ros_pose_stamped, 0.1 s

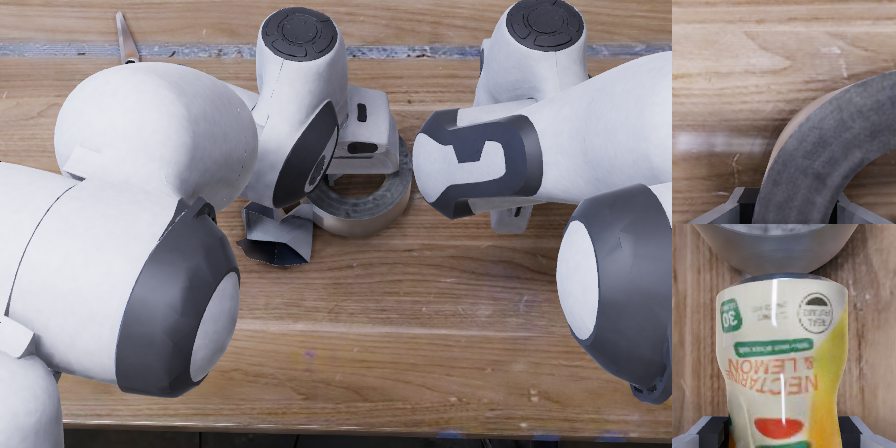R 587 -182 45, 1 1 -100, 100 0 1, 54. L 583 32 28, 0 -1 -100, 1 -100 1, 28. Camera 18 -6 1127, 42 1 -91, 1 -100 0
right_pose: {position: {x: 0.5875, y: -0.1819, z: 0.0452}, orientation: {x: -0.708, y: -0.706, z: -0.007, w: 0.000}}
right_gripper: {position: 0.0539}
left_pose: {position: {x: 0.5830, y: 0.0318, z: 0.0282}, orientation: {x: 1.000, y: 0.004, z: 0.000, w: 0.003}}
left_gripper: {position: 0.0280}

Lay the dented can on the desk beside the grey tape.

right_pose: {position: {x: 0.5844, y: -0.1826, z: 0.0451}, orientation: {x: -0.708, y: -0.706, z: -0.004, w: 0.002}}
right_gripper: {position: 0.0472}
left_pose: {position: {x: 0.5802, y: 0.0326, z: 0.0273}, orientation: {x: 1.000, y: 0.001, z: -0.003, w: 0.001}}
left_gripper: {position: 0.0210}
